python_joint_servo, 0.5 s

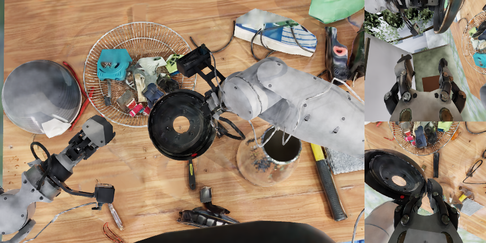R joints -12 -49 13 -100 -11 29 70, 458 -99 247, 25 26 -93, 48 -87 -11, 4. L joints 53 -22 -22 -110 142 29 0, 415 130 324, 59 -81 0, 22 16 -96, 64. Camera 190 1 1056, 28 -4 -96, -14 -99 0
right.servo_j([-0.214, -0.855, 0.218, -1.740, -0.185, 0.506, 1.223])
right.gripper.move(0.004)
left.servo_j([0.928, -0.384, -0.382, -1.913, 2.478, 0.511, -0.006])
left.gripper.move(0.064)

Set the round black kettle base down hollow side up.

right.servo_j([-0.232, -1.067, 0.108, -1.605, -0.164, 0.716, 1.218])
right.gripper.move(0.001)
left.servo_j([0.889, -0.297, -0.411, -1.752, 2.143, 0.613, 0.314])
left.gripper.move(0.065)
